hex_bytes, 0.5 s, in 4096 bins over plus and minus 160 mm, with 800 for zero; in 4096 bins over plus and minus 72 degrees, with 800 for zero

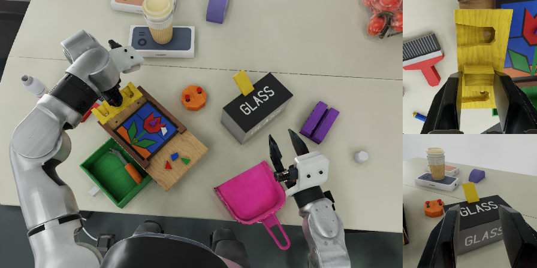R 151 547 196, -31 5 95, 95 -4 31, 33. L -186 599 306, 3 100 1, 65 -1 -76, 26. Camera 728, 0 94 35, 100 0 0

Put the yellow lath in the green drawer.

8008008008008008009456679727D07C185FB6FFFB
